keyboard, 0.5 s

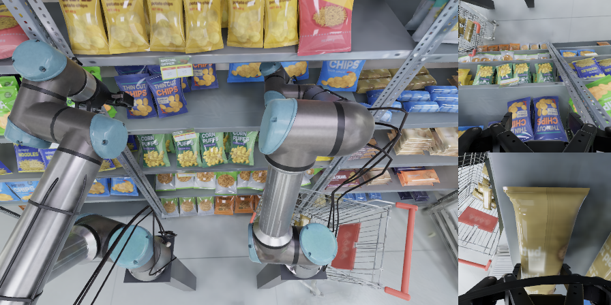R 332 839 753, 60 80 4, -6 0 100, 63. L -343 569 521, 1 89 45, -100 1 1, 88. Camera 877, 1 85 53, 100 -1 0

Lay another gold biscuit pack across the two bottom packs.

R> a8 r11 s1 l5 z7
